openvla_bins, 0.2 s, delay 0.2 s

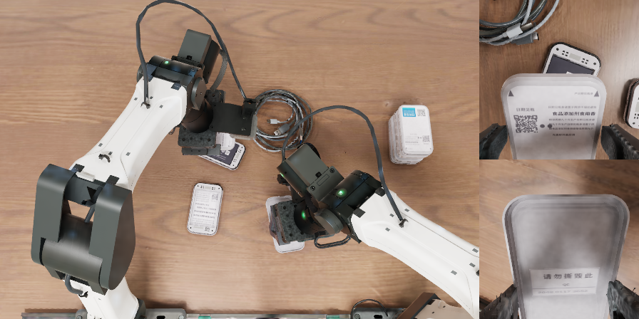R 88 124 818, -30 34 89, 93 -9 35, 59. L -50 -51 851, 23 25 94, -8 97 -23, 59. Camera 890, -2 -33 -95

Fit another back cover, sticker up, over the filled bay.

130 135 142 124 135 125 139 133 138 142 121 126 137 141
